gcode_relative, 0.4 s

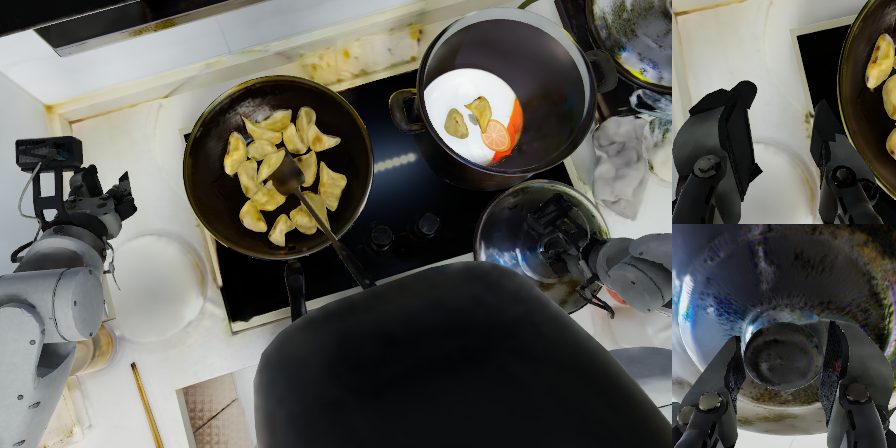R 186 -414 56, 31 7 -95, 34 -94 4, 45. L 465 268 293, 73 -16 -67, -21 -98 0, 29. Camera 185 17 995, 18 -5 -98, -30 -96 0

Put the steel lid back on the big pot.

T1 G91 G1 X-7.5 Y-4.1 Z32.8 A0.0 B2.8 C0.0 S0.0
T2 G91 G1 X0.0 Y0.0 Z0.0 A0.0 B0.0 C0.0 S29.8
